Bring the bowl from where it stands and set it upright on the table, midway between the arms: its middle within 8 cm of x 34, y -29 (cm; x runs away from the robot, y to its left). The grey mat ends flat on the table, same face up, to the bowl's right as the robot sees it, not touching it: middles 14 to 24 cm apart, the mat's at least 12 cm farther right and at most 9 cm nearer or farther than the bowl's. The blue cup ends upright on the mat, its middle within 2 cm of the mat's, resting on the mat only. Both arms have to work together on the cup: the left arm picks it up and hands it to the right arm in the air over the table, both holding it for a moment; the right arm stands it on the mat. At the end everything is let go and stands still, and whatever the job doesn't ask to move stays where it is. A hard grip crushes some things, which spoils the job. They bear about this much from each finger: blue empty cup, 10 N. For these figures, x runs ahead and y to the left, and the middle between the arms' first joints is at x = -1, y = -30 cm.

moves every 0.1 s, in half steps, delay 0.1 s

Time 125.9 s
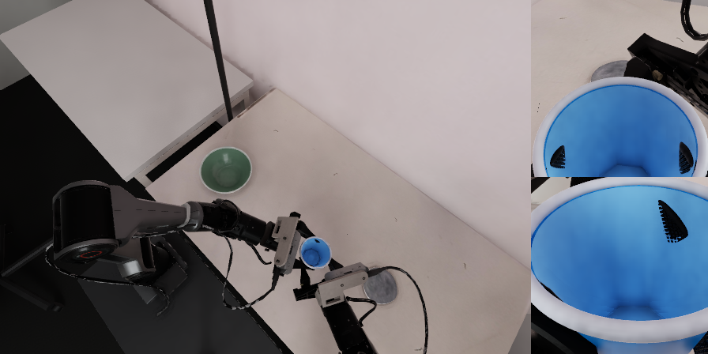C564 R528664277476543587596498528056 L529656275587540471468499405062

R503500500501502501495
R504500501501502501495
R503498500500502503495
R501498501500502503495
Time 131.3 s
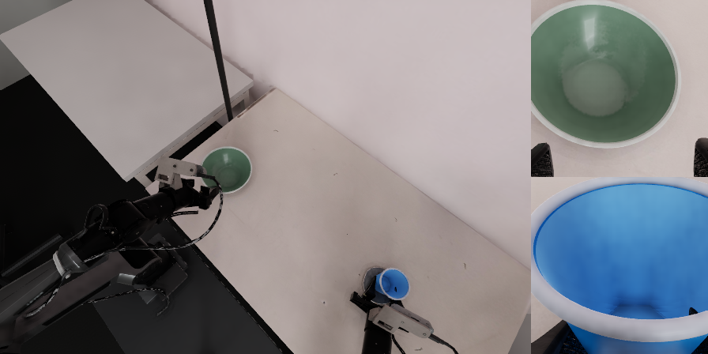C564 R577682262544538582588500453052 L459656321540573556592472471077

R496506499 L460514531463462506500
R497504497 L458514531463460503500
R499504499 L459516530460460500500
R499504499 L462516527463464500500
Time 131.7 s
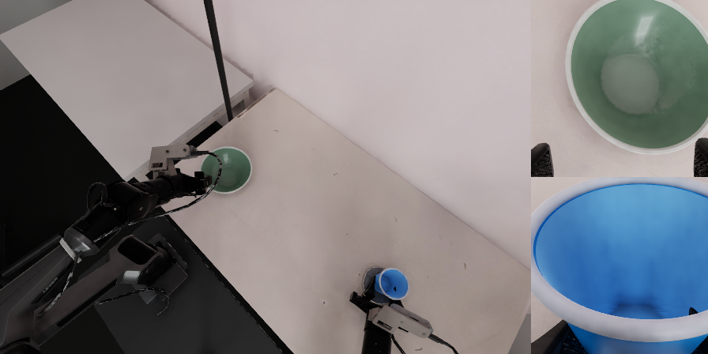C564 R577682262543538582588500453052 L454656325529582549595468496077

R499504499 L470514518472474500500
R499504499 L475514514475478500500
R499504499 L477516511475480500500
R499504499 L477514511475480497500
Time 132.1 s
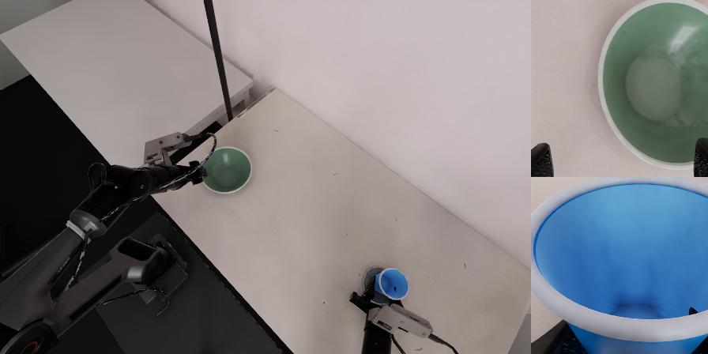C564 R577682262543538582588500453052 L450657328525587543594467512077

R500504497 L482514507479486499500
R500504497 L483514506479486499500
L480514506479486499500
L479514507476482499500
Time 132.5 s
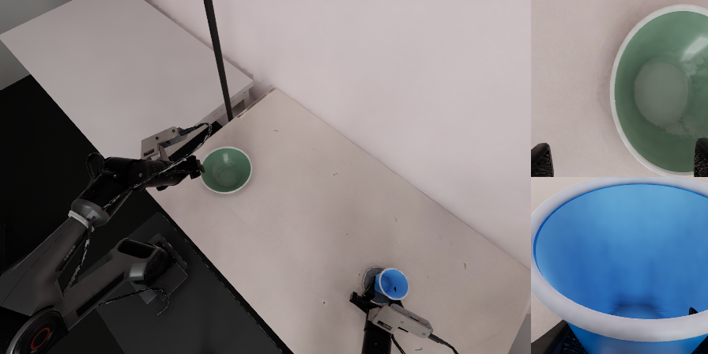C564 R577682262543538582588500453052 L449657329525589539592466521077

L483514503479486499500
L487512499483490500500
L490512496486494500500
L493512496486494500500
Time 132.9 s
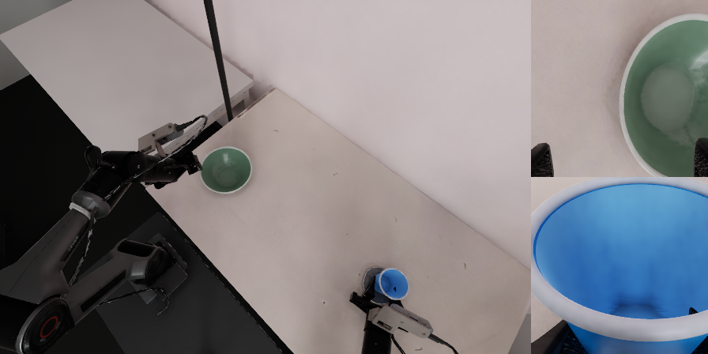C564 R577682262543538582589500453052 L447657330524590537590466525077

L493512496487496501500
L493512496487496501500
L493510496490496501500
L494506497494498500500
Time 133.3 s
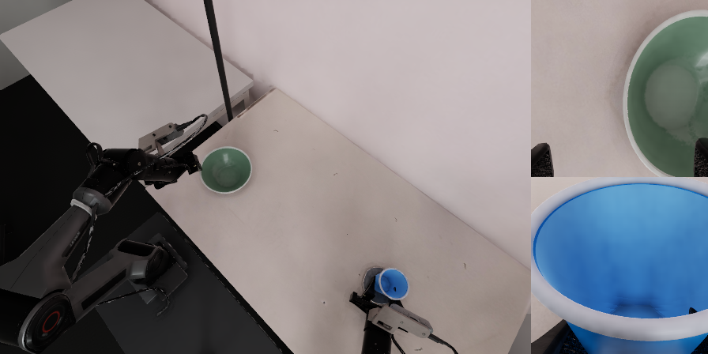C564 R577682262543538582589500453052 L447658330523591534590467528077

L497504497
hold
hold
hold
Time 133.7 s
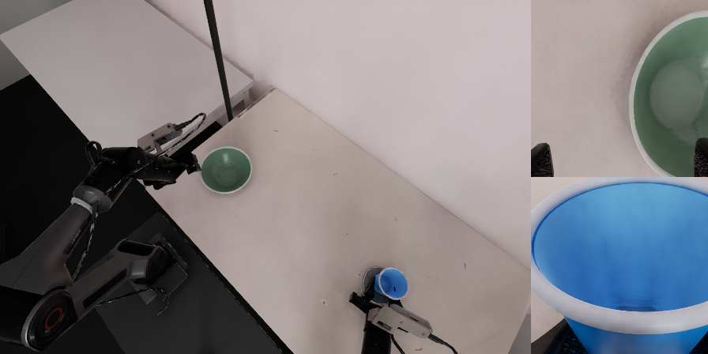C564 R577683262543538582589500454052 L446659330523592533590467529077

hold
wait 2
R501496501
R503492506
R503492506
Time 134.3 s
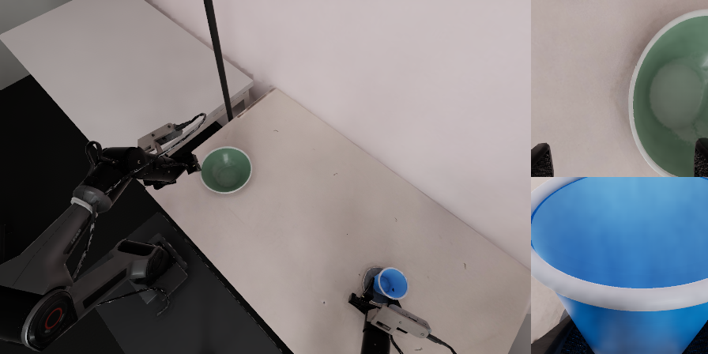C564 R576684261543540581589500454051 L446659330523592533590467529077

R504486504503500500506 L513526507500500500491
R504482504 L525548517500500500491
R501484504 L531564525500498500482
R503484506 L528566528501498499483
R503484506504500499532 L523562528504498499482
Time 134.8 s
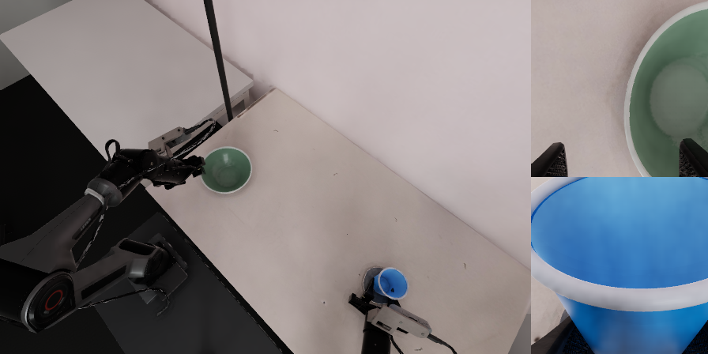C564 R576684261542541581589500454050 L450668332523592531590468530054

R503484506506500497532 L518556527504498499490
R494476492506500497522 L514544523506500500487
R487470476506500497506 L513534518506502500491
R479464456506500497506 L508518511506502500482
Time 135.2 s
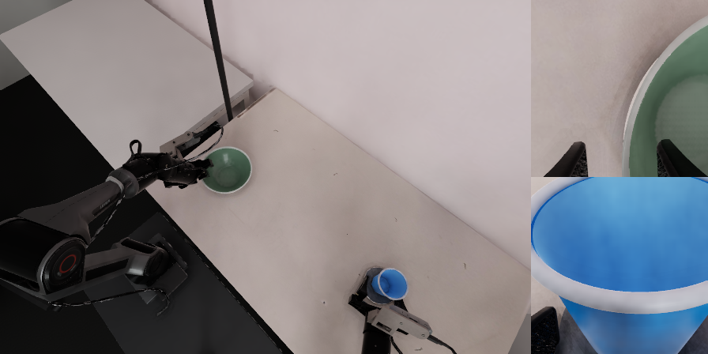C564 R575683259542541581589500454085 L453677336523592531590468531036

R473460448 L506506506504502501482
R472450443506500497507 L503498503504502501482
R470444442506500497505 L501498501503502500486
R474452449 L500496503504502501488
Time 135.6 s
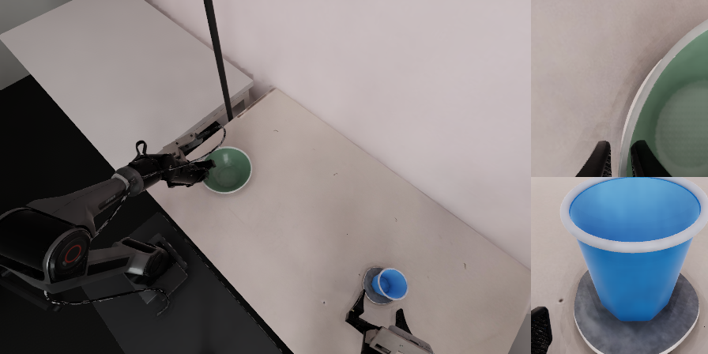C564 R570675249543540581589500454093 L453678336523592531590467530010

R474454452 L500496503504502501491
R474448455 L499498499501502501492
R477450460 L499500499501502501495
R483460466 L499500499501502501495
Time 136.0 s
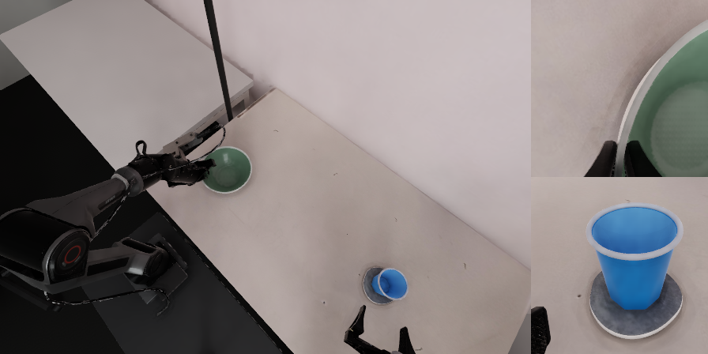C564 R566666241542538582589500454093 L454678337523592532589467531008

R490480479 L497488497
R494496492 L497474497
L496462493
R501504501 L497454494
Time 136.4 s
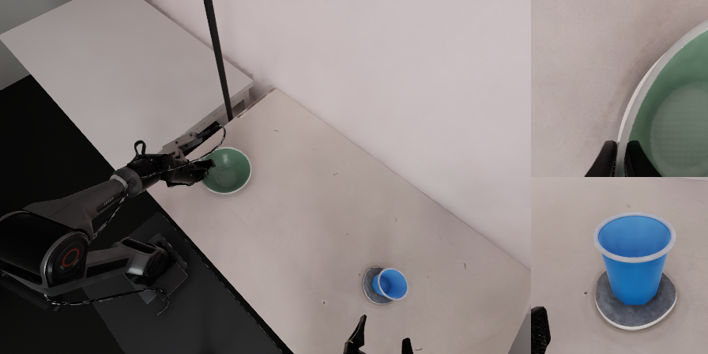C564 R564663238542539582589500454093 L453676335522593531590469529008

R503504503 L499452499
R503504503 L499456501
R501502504 L499462501
R501502504 L499466504
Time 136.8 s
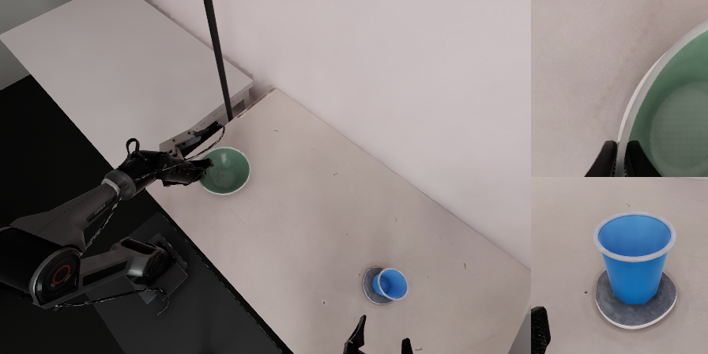C564 R564663238542539582589500454093 L453671334522593530591469528008

L499466504
R503498503 L499466504504496499492
R503496503 L499468504504496499492
R503494503 L499472507503496497492
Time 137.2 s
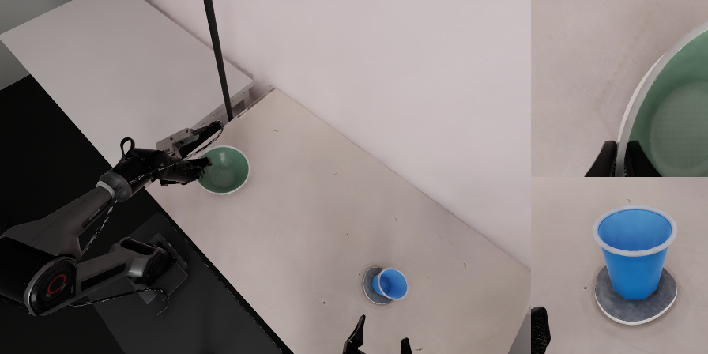C564 R564664238542540581589500454093 L452668333522593530591469529008

R503494503 L501478507
R501496501 L501480507504498496492
L503482508504498496492
L503484508504498496492
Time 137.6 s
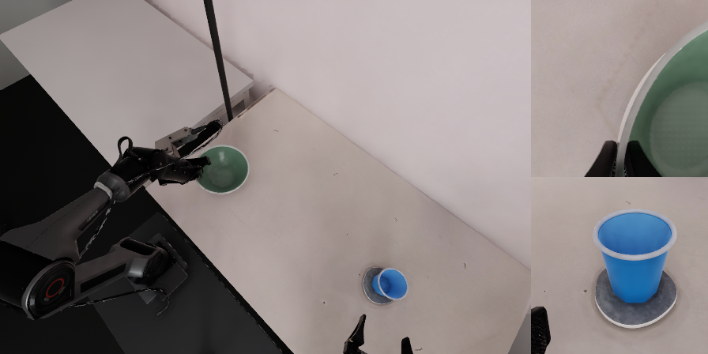C564 R565663238542539582589500454093 L452667333522593530591469529008

L503484508504498496492
L503484508504496496492
L504488507
L503492506
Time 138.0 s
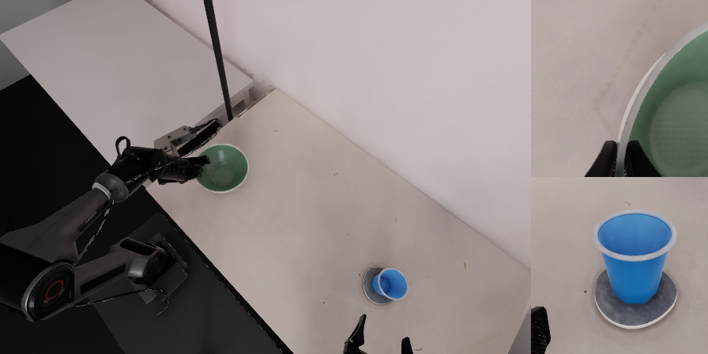C564 R565663238542539582589500454093 L452666334522592532591468528008

L503496503
hold
hold
hold
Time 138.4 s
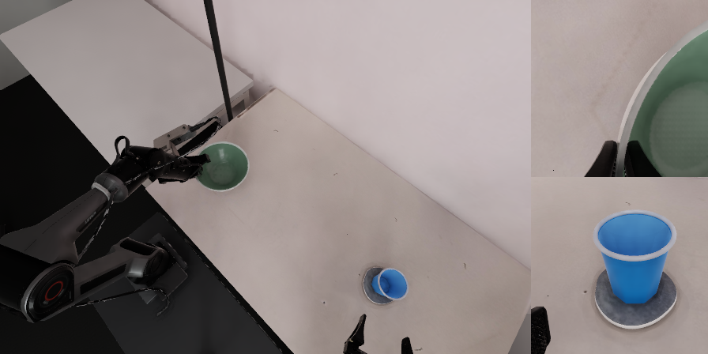C564 R565663238542539582589500454093 L452665334523592532590468529008

hold
L527500487500512500492
L552500473500526500492
L549500476501524501492
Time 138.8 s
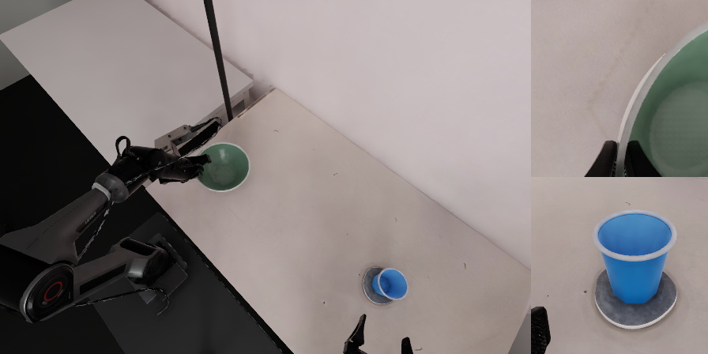C564 R565663238542539582589500454093 L455665332524592531591467525008

L555500470501526501492
L565500466500530500492
L565500469501530501492
L568502469501532501492
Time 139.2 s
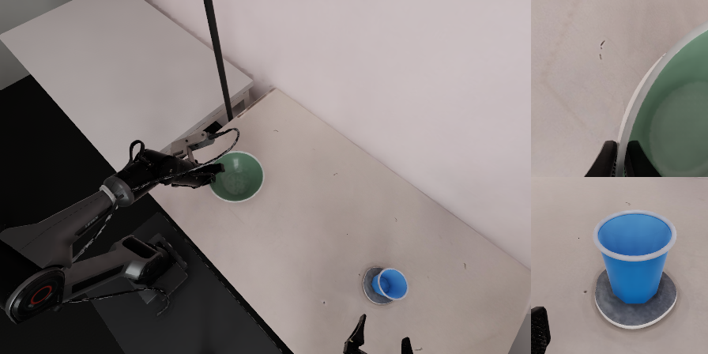C564 R565663238542539582589500454093 L465665327530592527594467511008

L572504465500532503492
L569506467501532504492
L572506467503530503492
L574506466503530503492
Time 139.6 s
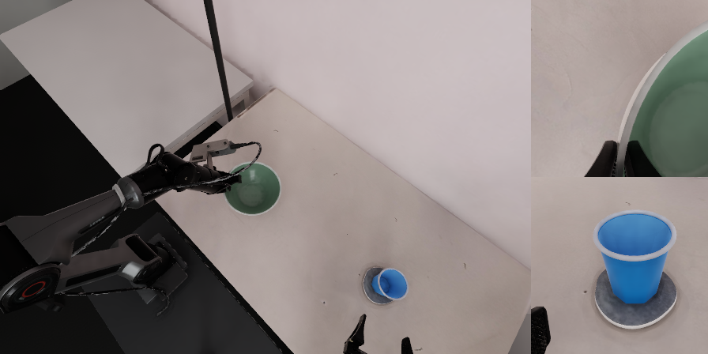C564 R565663238542539582589500454093 L477665321533592521594467495008

L578506465503532503492
L579504463503532503492
L581504465504530501492
L581504465503528500492
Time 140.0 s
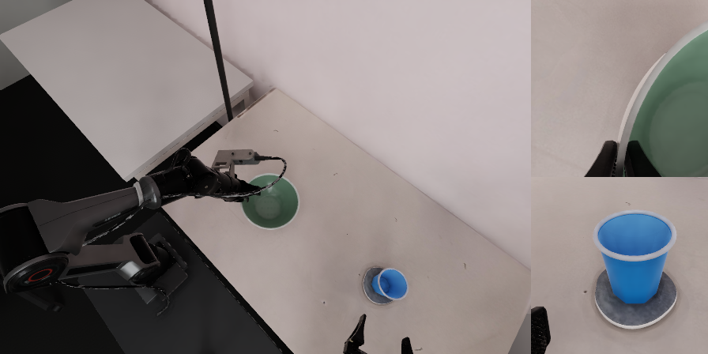C564 R565663238542539582589500454093 L490666314535592515592468479008

L554502477503520500492
L555500476503518500492
L564500470504520499492
L576500463504524499492
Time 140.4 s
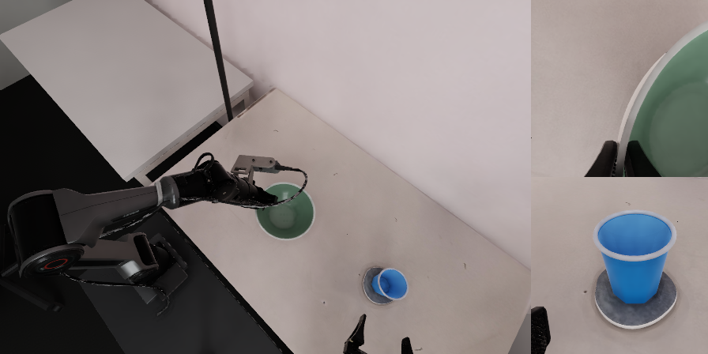C564 R565663238542539582589500454093 L500666310537593510590468470008

L554500474506518500492
L554500474504518499492
L564498470504518499492
L575498465504520499492
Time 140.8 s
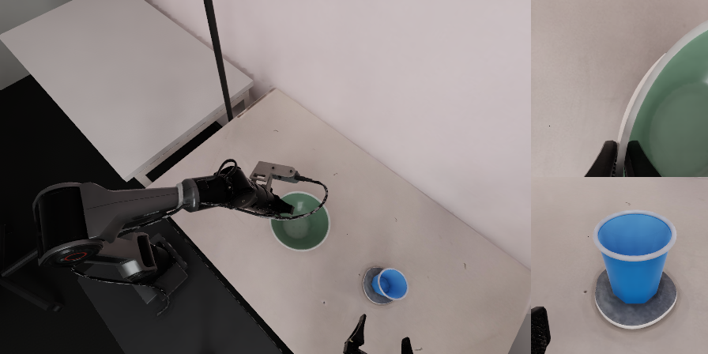C564 R565663238542539582589500454093 L510667305537593507587468462008

L576506460504520499492
L571516460504518499492
L545532474504514499492
L527542487504508496492
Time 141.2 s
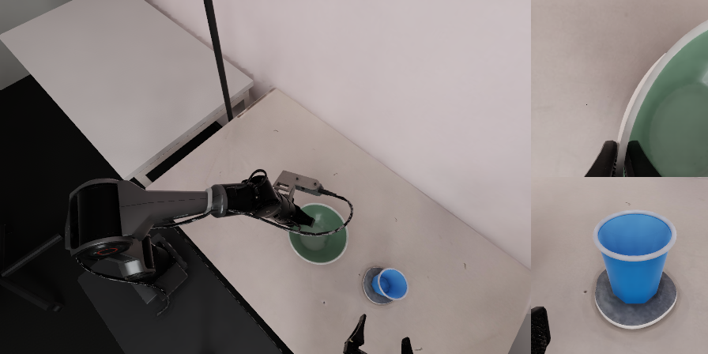C564 R565663238542539582589500454093 L521671299536593503583469454008

L511536497506506494492
L504530496504504496492
L500514494503504497492
L499504493503506497492
